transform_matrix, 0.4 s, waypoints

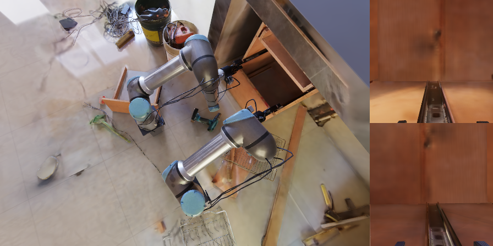R 732 -104 406, 100 -3 0, 0 0 100, 65. L 745 259 409, 100 -4 0, 0 0 -100, 65. Camera 44 -105 1309, 15 22 -96, 85 -52 1
right matrix: 0.033 -0.003 0.999 0.732 0.999 -0.002 -0.033 -0.104 0.002 1.000 0.003 0.406; gripper: 0.065
left matrix: -0.044 -0.001 0.999 0.745 -0.999 -0.001 -0.044 0.259 0.001 -1.000 -0.001 0.409; gripper: 0.065

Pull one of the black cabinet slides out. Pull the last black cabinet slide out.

right matrix: 0.036 0.005 0.999 0.750 0.999 -0.002 -0.036 -0.105 0.002 1.000 -0.005 0.405; gripper: 0.023
left matrix: -0.044 -0.002 0.999 0.762 -0.999 0.000 -0.044 0.258 0.000 -1.000 -0.002 0.409; gripper: 0.023
